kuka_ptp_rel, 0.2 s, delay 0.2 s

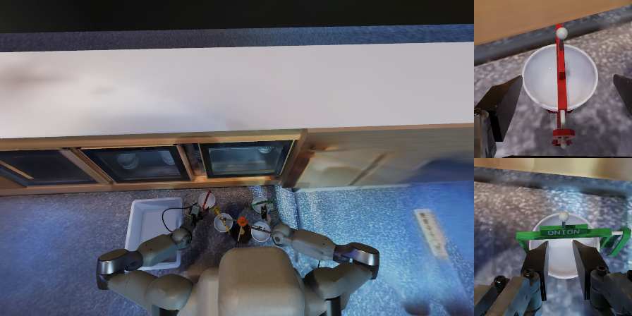R joints -36 40 -48 103 70 -6 42, 455 -149 162, 69 15 -71, 21 -98 -1, 23. L joints 30 -33 60 -88 -67 -15 -20, 488 228 140, 77 -28 -58, -34 -94 0, 78. Camera 37 43 1508, 50 -3 -87, -5 -100 1

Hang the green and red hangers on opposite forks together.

R: PTP_REL {A1 0.00, A2 -0.10, A3 0.00, A4 0.11, A5 -0.01, A6 0.00, A7 -0.02}
R: GRIP(23.1)
L: GRIP(79.4)
